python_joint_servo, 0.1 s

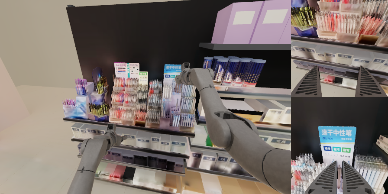R joints -18 -1 0 -69 0 -51 1, 791 -238 395, 94 0 -34, 0 -100 0, 14. L joints 67 0 0 -103 1 55 0, 533 221 44, 77 -1 -64, -1 -100 0, 119. Base. Camera -108 23 678, 90 -1 -44, -1 -100 -1
right.servo_j([-0.322, -0.017, 0.001, -1.205, 0.007, -0.882, 0.011])
right.gripper.move(0.014)
left.servo_j([1.166, -0.007, 0.008, -1.792, 0.010, 0.968, -0.007])
left.gripper.move(0.119)
base.move(0.000, 0.000, 0.000)

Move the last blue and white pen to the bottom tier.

right.servo_j([-0.340, -0.018, 0.002, -1.266, 0.007, -0.928, 0.011])
right.gripper.move(0.013)
